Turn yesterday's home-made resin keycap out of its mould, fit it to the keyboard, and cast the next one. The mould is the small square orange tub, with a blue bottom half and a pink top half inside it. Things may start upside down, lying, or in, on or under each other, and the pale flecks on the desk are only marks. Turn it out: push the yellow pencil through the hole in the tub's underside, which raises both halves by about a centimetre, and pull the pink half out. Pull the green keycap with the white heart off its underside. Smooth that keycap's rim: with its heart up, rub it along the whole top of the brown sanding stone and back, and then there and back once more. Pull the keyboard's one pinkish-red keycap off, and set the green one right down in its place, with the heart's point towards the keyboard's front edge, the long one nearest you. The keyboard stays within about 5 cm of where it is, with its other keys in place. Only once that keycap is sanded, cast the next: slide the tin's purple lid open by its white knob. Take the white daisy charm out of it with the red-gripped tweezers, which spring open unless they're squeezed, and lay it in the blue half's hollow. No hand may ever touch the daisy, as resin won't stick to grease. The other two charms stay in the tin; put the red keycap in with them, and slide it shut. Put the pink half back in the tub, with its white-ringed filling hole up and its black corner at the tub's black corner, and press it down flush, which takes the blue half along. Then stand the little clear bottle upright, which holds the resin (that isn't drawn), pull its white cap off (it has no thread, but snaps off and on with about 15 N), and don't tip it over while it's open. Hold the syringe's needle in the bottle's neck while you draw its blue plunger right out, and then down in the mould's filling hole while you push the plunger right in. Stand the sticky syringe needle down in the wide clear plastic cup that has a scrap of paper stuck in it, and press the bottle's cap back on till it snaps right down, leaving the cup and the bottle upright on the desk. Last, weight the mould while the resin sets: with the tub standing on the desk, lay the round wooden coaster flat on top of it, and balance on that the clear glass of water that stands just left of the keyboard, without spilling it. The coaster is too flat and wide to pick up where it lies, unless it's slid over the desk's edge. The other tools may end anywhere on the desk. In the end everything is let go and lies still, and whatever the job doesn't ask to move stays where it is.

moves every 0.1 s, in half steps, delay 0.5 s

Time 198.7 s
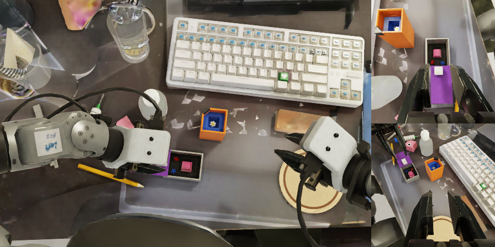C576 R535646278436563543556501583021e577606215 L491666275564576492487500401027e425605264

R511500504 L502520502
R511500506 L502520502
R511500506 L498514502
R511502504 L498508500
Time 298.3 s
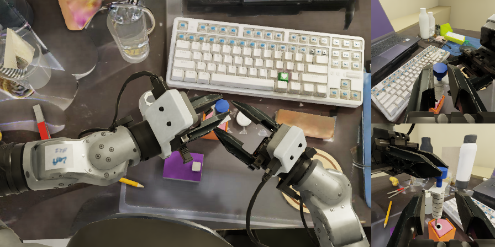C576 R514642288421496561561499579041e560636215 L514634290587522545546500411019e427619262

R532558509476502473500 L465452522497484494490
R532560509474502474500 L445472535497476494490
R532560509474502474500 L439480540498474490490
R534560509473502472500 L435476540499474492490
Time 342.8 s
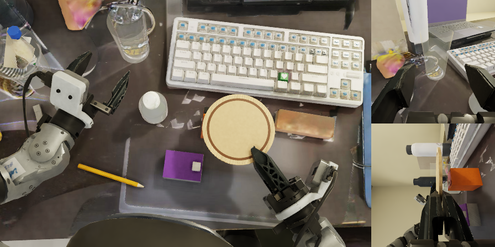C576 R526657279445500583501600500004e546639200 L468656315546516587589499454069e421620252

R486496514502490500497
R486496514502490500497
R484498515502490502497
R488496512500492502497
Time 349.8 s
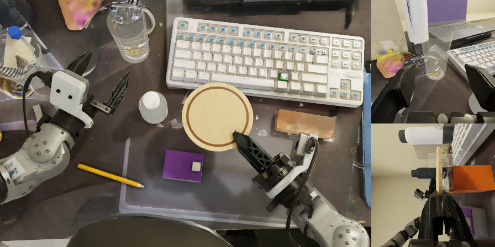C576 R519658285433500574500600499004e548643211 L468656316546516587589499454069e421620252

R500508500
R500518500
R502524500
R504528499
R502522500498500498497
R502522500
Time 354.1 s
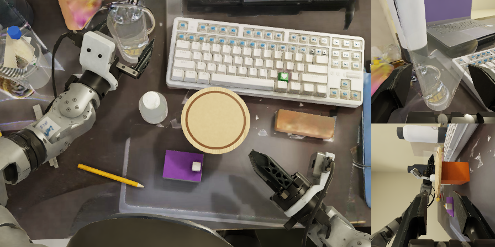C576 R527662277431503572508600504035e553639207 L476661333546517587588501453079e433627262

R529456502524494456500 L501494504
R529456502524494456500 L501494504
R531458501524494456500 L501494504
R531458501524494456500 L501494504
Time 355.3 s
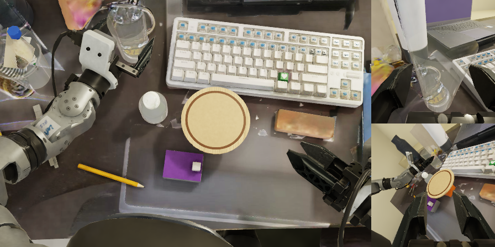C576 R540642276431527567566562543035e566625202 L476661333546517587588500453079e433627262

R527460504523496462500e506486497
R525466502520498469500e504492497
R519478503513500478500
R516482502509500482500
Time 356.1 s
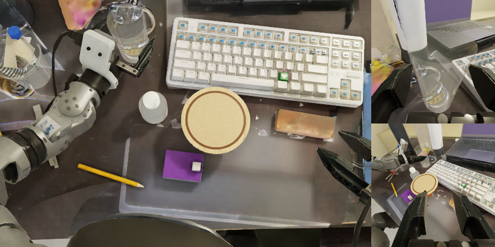C576 R547630276439538569579518559035e569618200 L477660333546517587588500453079e433627262

R516482502509500482500
R512488502506502489500
R510492502503502491500
R509494503503502493500
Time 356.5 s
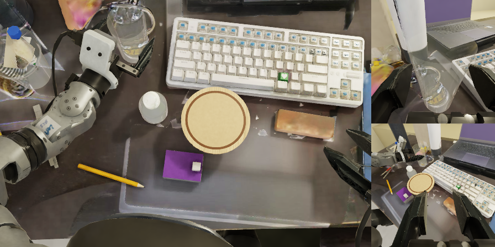C576 R549628276441540570579511560035e570617200 L477660333546517587588500453079e433627262

R510494502503502493500
R510494502503502495500
R510494502
R510494502503504495500
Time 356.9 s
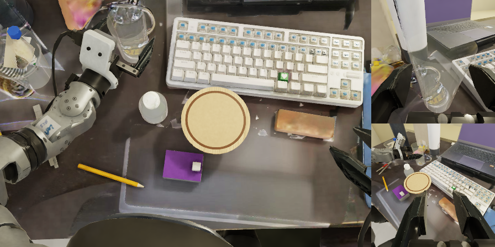C576 R550626276443541571579503562035e570616200 L477660333546517587588500453079e433627262

R510496502501504496500
R510496502501504496500
R510496502501504496500
R512496502501504496500
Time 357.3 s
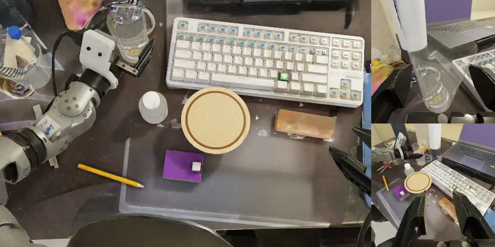C576 R550626276442541570578502563035e570616200 L477660333546517587588500453079e433627262

R512496502501504496500
R510496502503504495500
R513496504503504495500
R513496504503504495500
R510496502501504496500
R510496502501504496500
R510496502501504496500
R510496502501504496500
R510496502501504496500
R510496502501504496500
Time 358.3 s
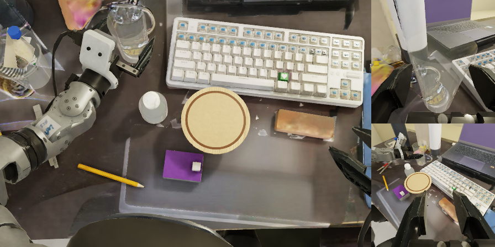C576 R550626276442541570578502563035e570616200 L477660333546517587588500453079e433627262

R510496502501504496500
R510496502501504496500
R509496503
R506498501
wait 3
L500500500500500500460
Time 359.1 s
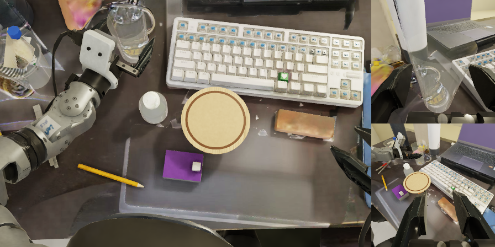C576 R550626276443542571578501562035e570616200 L477660333546517587588500453079e433627262

L500500500500500500460
L500500500500500500460
L500500500500500500460
L500502500500500500460
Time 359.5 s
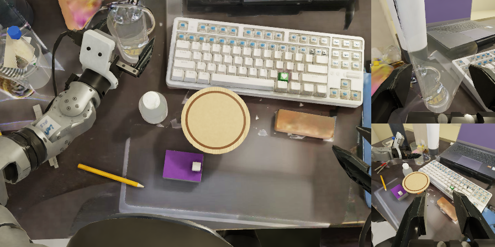C576 R551625276444542571579501562035e570615200 L477660333546517587588500453079e433627262

L500500500500500500460
hold
hold
L500472500
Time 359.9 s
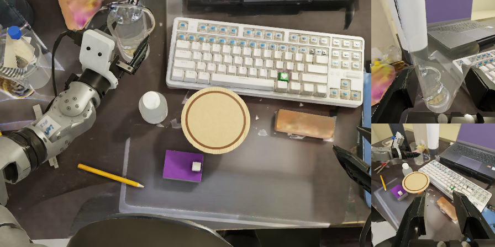C576 R551625276444542572579500561035e570615200 L476660333546517587589500454060e433627262

L500442500
L504416499
L507398503505500493490
L519402493505506493490
L522406487505508493490
L540422468505518493490
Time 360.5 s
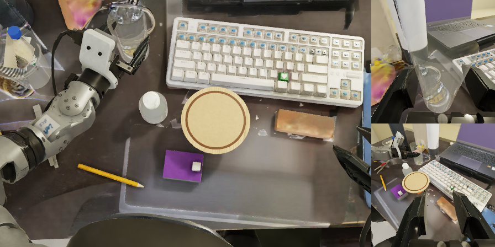C576 R551625276444542571579500561035e570615200 L476660333546519587588501453060e432626262

L550436456505524495490
L559456447505528495490
L562468444505530495490e495502491
L564476442505532495490e497508492
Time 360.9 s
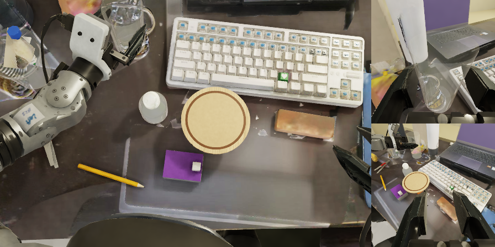C576 R551625276444542571579500561035e570615200 L477647332547520586588501452060e426617262

L562476444508532497490
L566470443509532495490
L566476439507534495490
L566480439507534495490
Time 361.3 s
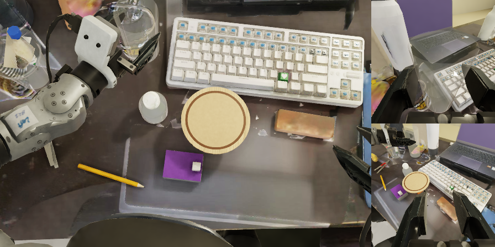C576 R551625276444542571579500561035e570615200 L484640324558520579581499441060e424612260

L565484437506534497490
L544484459506522497490
L539482462505520495490
L537484464505518495490
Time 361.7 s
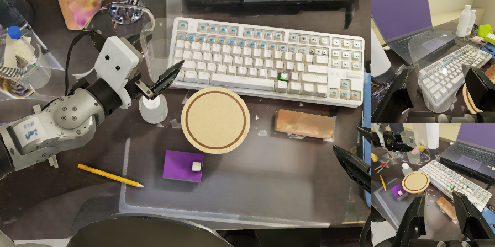C576 R551625276444542571579500561035e570615200 L495639313572520567568499427060e424613260

L542482459505522495490
L528484473505514495490
L523484478505512495490e504512501
L523484478505512495490
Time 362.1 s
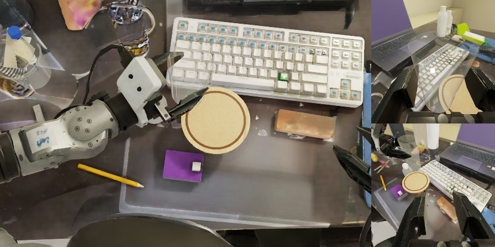C576 R551625276444542571579500561035e570615200 L503639304582520554555499417060e425615261

L525482478505512495490
L522478483505510493490
L518480485505508493490
L518480485505508493490
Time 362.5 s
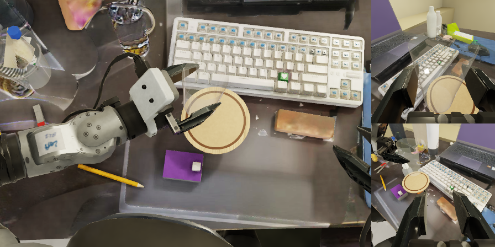C576 R551625276444542572579500561035e570615200 L508639299586520547548499412060e426616262

L518480485505508493490
L518482483503510493490
L514484488503508495490
L511484492503504495490
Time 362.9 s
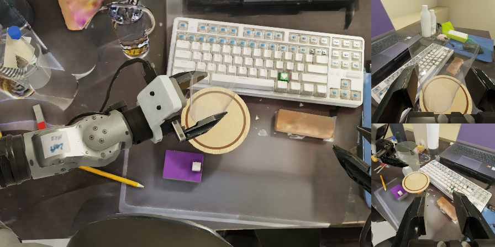C576 R551625276444542572579500561035e570615200 L511639296588520542543499410060e427617262

L507484495503502493490
L507484495503502493490
L506484497503502493490
L506484497503502493490
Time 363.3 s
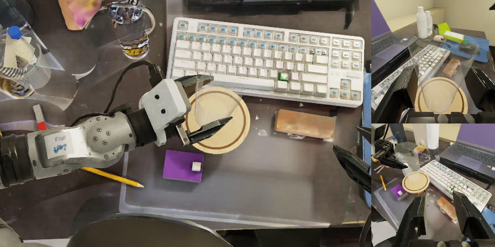C576 R551625276444542572579500561035e570615200 L513639294590520539540499408060e428618263

L506482497503502493490
L506482497503502493490
L506482497503502493490
L506484497503502493490
L506484497503502493490
L506482497503502493490
L506484497503502493490
L506482497503502493490
L506482497503502493490
L506484497503502493490
L506484497503502493490
L506482497505502493490
L506484497503502493490
L506482497503502493490
L506484497503502493490
L506484497503502493490
L506482497503502493490
L506482497503502493490
L506484497503502493490
L506484497503502493490
L506482497503502493490
L506484497503500493490
L501494496503500493490
L499502492503502493490
L501506494505502493490
L504504497505502493490
L506502497505502493490
L504500497503502493490
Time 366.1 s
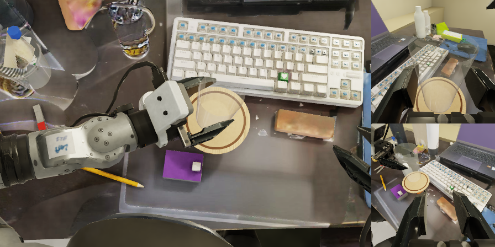C576 R551625276444542572579500561035e570615200 L514639293590520538539500408060e428618263

L504498497503502493490
L504500497503502493490
L504504497501502496490
L501508496500500500490
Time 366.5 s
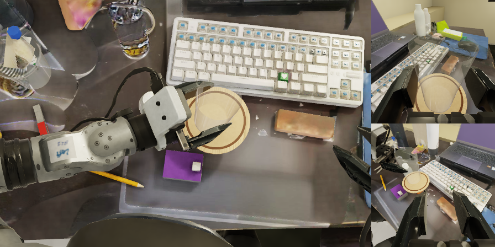C576 R551625276444542572579500561035e570615200 L513642293590520538539500408060e428620262

L499510496
L499512494498500502490
L499512494
L499512494
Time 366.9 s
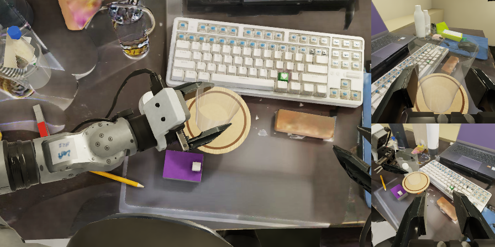C576 R551625276444542572579500561035e570615200 L513643293591517538538500408060e428621262

L499512494
L499512494
L499512494
L499512494
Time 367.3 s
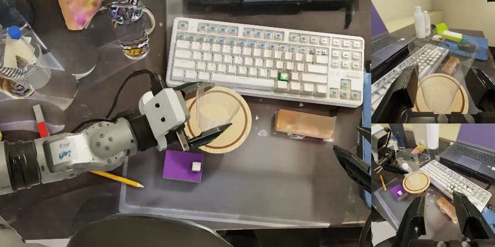C576 R551625276444542572579500561035e570615200 L513643293591517538538500408060e428621262

L499512496
L499510496
L499510496
L497510496
L497510496497500505520
L499510496497500505520
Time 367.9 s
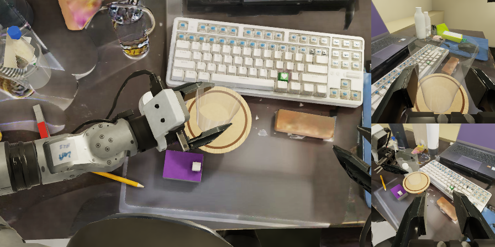C576 R551625276444542572579500561035e570615200 L513643293591516538539500408060e428621262

L499508496496500503517
L502490500
L502490502
L502488502
L502488502
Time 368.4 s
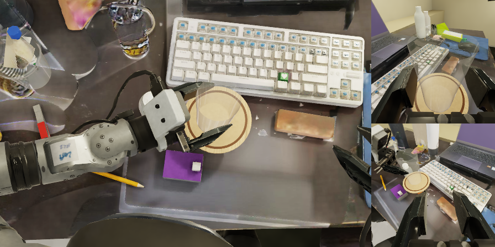C576 R551625276444542572579500561035e570615200 L513645293591518538539500408069e428622262

L500488502
L500488502
L500488502
L500488502
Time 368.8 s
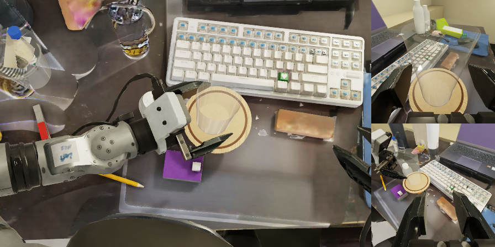C576 R551625276444542572579500561035e570615200 L513646292590520538539500408079e428622261

L500488502
L502490502
L474490490
L446492480
L428490468
L455482472503504493500
L451480481505502495500
L441482485503498495500
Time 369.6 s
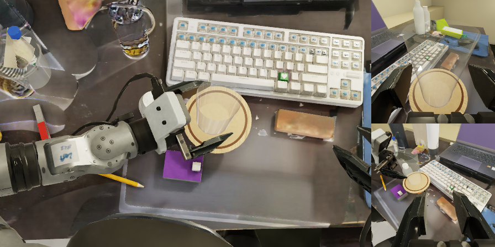C576 R551625276444542572579500561035e570615200 L512646292590520538539499408079e428621261

L423486487504494497500
L448484490503498495500
L445482498503496495500
L434484506501492496500
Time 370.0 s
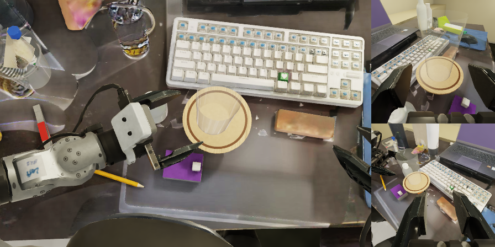C576 R551625276444542572579500561035e570615200 L501646289590521539540499408079e421615254

L421486510502486498500
L439486511501488496500
L447486510501490496500
L451490511501490496500
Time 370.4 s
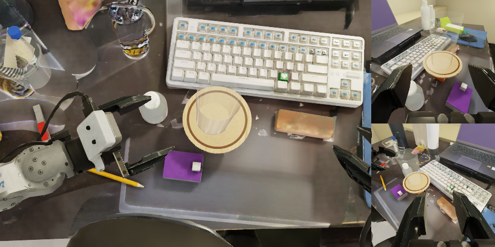C576 R551625276444542572579500561035e570615200 L491645287589520541542500409079e417609249

L451492509500490498500
L459494508500492500500
L465494507500492500500
L471496506500492500500
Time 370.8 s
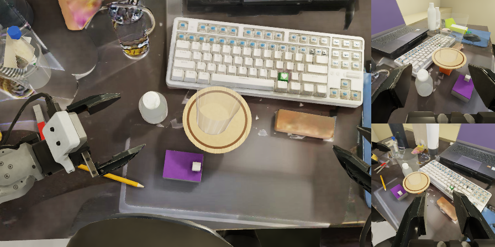C576 R551625276444542572579500561035e570615200 L480643287587519545546500411079e416603246

L473498506500494500500
L473498506500494502500
L473498506500494502500
L475498506500494502500
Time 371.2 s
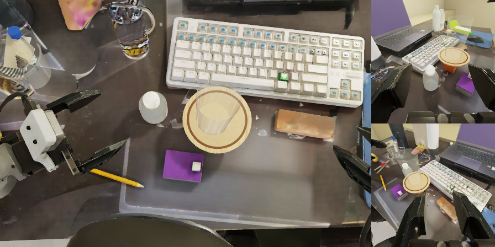C576 R551625276444542572579500561035e570615200 L473641288586517549549500413079e416600245

L479500505
L484502504
L488502502
L490502502
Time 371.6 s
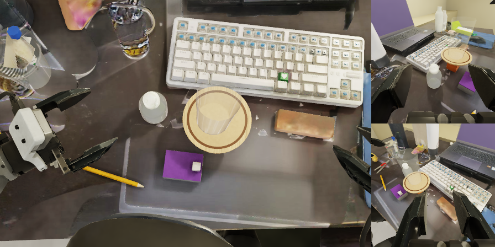C576 R551625276444542572579500561035e570615200 L469641289585516551551500414079e416599244

L490502502
L490502502
L490502503
L490502503
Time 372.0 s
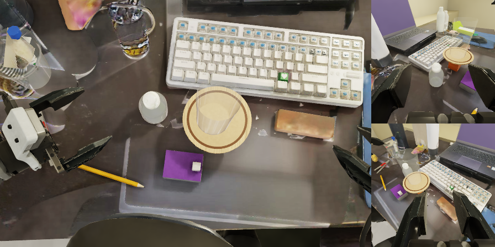C576 R551625276444542572579500561035e570615200 L467640289584516551552500415079e416599244

L490502503
L490502503
L490502502
L492502501
L496500501
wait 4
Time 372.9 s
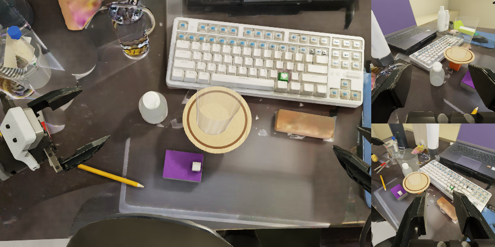C576 R551625276444542572579500561035e570615200 L467641290584516552553500415079e416598244

hold
hold
hold
hold
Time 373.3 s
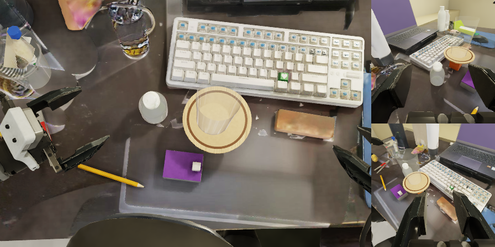C576 R551625276444542572579500561035e570615200 L466641290584517552553500415079e416598244

hold
hold
hold
hold
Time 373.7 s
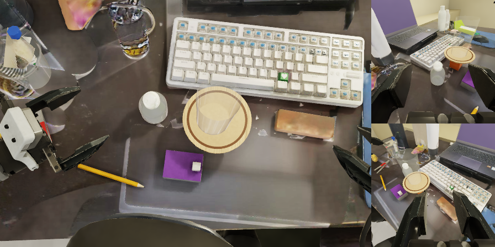C576 R551625276444542572579500561035e570615200 L466641290583517552553500415079e416598244

done
